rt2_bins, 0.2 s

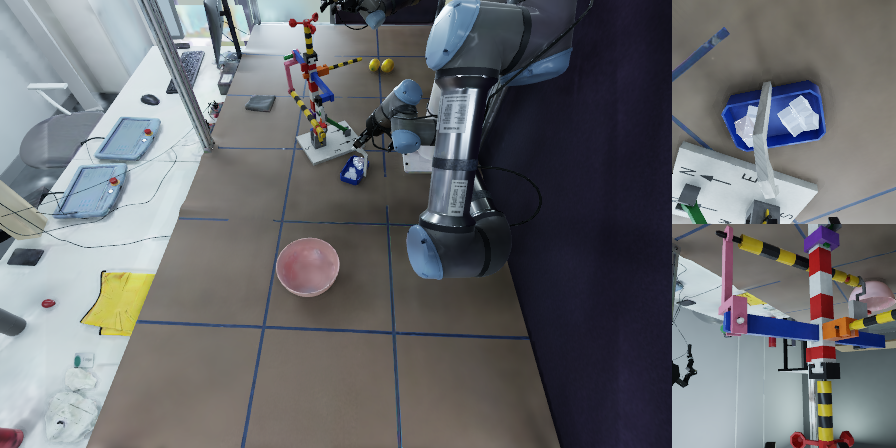R 446 -220 479, 47 86 -22, -88 48 1, 44. L 321 172 200, 42 -31 -85, 56 83 -3, 36. Camera 360 1117 1016, 3 -58 -82, -100 -4 -2

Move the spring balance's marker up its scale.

0 128 128 128 128 128 128 126 149 136 150 119 120 104 152
